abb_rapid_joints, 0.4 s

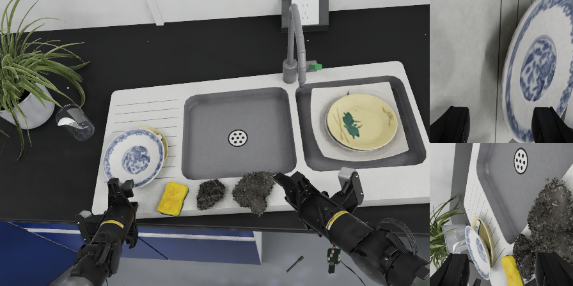R joints 44 78 -40 4 -5 88, 284 -25 181, 65 60 -46, -32 -32 -89, 42. L joints 9 70 -18 10 -9 -98, 298 337 98, 80 10 -59, 59 6 81, 39. Camera 19 -8 855, 48 17 -86, 7 -98 -16
T_ROB_R: MoveAbsJ [43.6,78.1,-40.4,3.7,-4.7,88.1], vmax, fine, tool0;
T_ROB_R: g_MoveTo 41.8;
T_ROB_L: MoveAbsJ [9.3,69.5,-18.3,10.2,-9.3,-98.3], vmax, fine, tool0;
T_ROB_L: g_MoveTo 39.0;

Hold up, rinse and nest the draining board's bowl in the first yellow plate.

T_ROB_R: MoveAbsJ [43.7,78.5,-39.7,4.1,-5.0,87.7], vmax, fine, tool0;
T_ROB_R: g_MoveTo 42.5;
T_ROB_L: MoveAbsJ [8.8,82.1,-16.0,3.9,-30.7,-91.6], vmax, fine, tool0;
T_ROB_L: g_MoveTo 36.5;
